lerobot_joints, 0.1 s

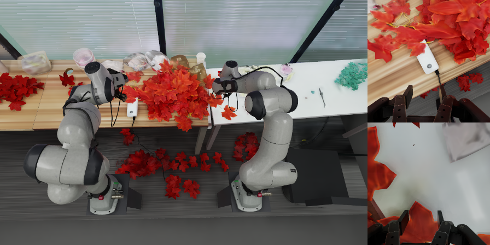R joints 0 39 9 -107 -8 143 37, 627 -321 15, -2 0 -100, -41 -91 1, 54. L joints 38 -23 -47 -143 -26 133 35, 469 328 258, 15 -8 -99, -44 -90 0, 51. Camera -175 -14 1323, 41 -3 -91, -2 -100 2
{"right_j1.pos": 0.5, "right_j2.pos": 38.5, "right_j3.pos": 8.8, "right_j4.pos": -106.7, "right_j5.pos": -7.5, "right_j6.pos": 143.0, "right_j7.pos": 37.3, "right_grip.pos": 61, "left_j1.pos": 37.6, "left_j2.pos": -23.0, "left_j3.pos": -46.9, "left_j4.pos": -143.1, "left_j5.pos": -26.4, "left_j6.pos": 132.7, "left_j7.pos": 34.9, "left_grip.pos": 59}

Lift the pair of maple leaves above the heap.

{"right_j1.pos": 0.9, "right_j2.pos": 40.6, "right_j3.pos": 8.3, "right_j4.pos": -104.6, "right_j5.pos": -8.0, "right_j6.pos": 143.8, "right_j7.pos": 37.4, "right_grip.pos": 61, "left_j1.pos": 37.6, "left_j2.pos": -23.0, "left_j3.pos": -46.9, "left_j4.pos": -143.1, "left_j5.pos": -26.4, "left_j6.pos": 132.7, "left_j7.pos": 34.9, "left_grip.pos": 59}
